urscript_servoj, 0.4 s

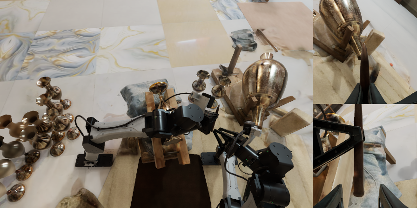R joints -12 13 75 -81 -46 20, 29 -233 378, 80 56 -21, 39 -76 -53, 37. L joints -88 113 126 -32 -20 -40, 82 -214 409, 38 -87 -31, -70 -49 52, 8. Camera -183 14 942, 51 -1 -86, -1 -100 1
servoj([-0.2171, 0.2183, 1.3115, -1.4076, -0.8001, 0.3425]) # right
rq_move(160) # right
servoj([-1.5307, 1.9696, 2.1952, -0.5634, -0.3546, -0.6957]) # left
rq_move(233) # left

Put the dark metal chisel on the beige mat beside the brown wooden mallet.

servoj([-0.3688, 0.2299, 1.2658, -1.4146, -0.9786, 0.2468]) # right
rq_move(161) # right
rq_move(255) # left
